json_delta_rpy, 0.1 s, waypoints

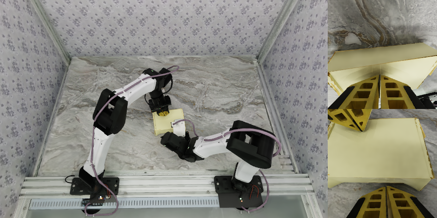R 232 -46 20, 74 13 -66, 16 -99 -2, 0. L 324 6 54, -19 -26 -95, 16 -96 23, 0. Camera -186 15 942, 52 -1 -86, -1 -100 0

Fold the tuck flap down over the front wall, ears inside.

{"right": {"position": {"x": 9.7, "y": -3.1, "z": -0.7}, "rotation": {"roll": -1.0, "pitch": -3.1, "yaw": -2.5}}, "left": {"position": {"x": -13.4, "y": 4.0, "z": -8.0}, "rotation": {"roll": 1.9, "pitch": 3.9, "yaw": -0.4}}}
